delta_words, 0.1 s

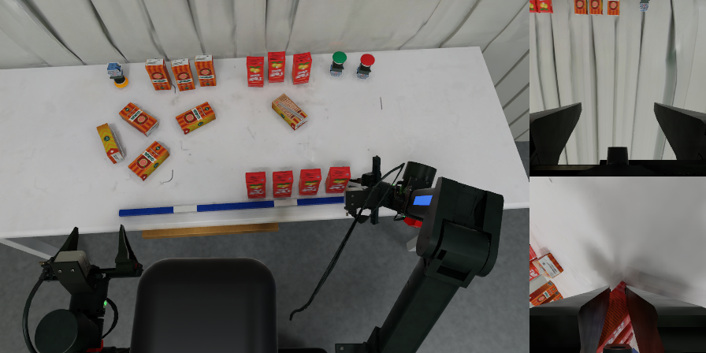R 229 900 365, -53 67 52, 5 64 -77, 16. L -308 675 177, -4 2 100, -100 4 -4, 84. Camera 927, 0 92 39, 100 0 0

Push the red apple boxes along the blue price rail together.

R left 10 up 1 tipaway 0 close 1 L right 0
